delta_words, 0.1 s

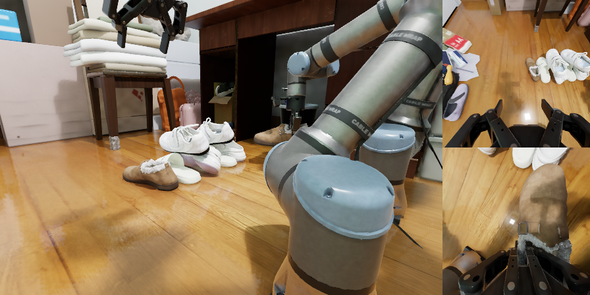R 309 198 907, -1 99 -17, 17 17 97, 13. L -156 -75 473, -35 88 31, 68 1 73, 88. Camera 339, 0 26 97, 100 0 0

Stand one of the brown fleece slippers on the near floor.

R left 3 near 1 ccw 1 close 12
